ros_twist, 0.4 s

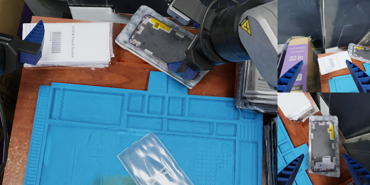R 479 -77 75, 22 42 -88, 89 -47 0, 94. L 429 225 229, 79 -12 -61, -14 -99 1, 102. Camera 131 -17 910, 28 3 -96, 10 -100 0

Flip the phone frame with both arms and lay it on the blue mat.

right_twist: {linear: {x: 0.013, y: 0.020, z: -0.045}, angular: {x: 0.00, y: 0.00, z: 0.00}}
right_gripper: {position: 0.093}
left_twist: {linear: {x: 0.000, y: 0.000, z: 0.000}, angular: {x: 0.00, y: 0.00, z: 0.00}}
left_gripper: {position: 0.102}
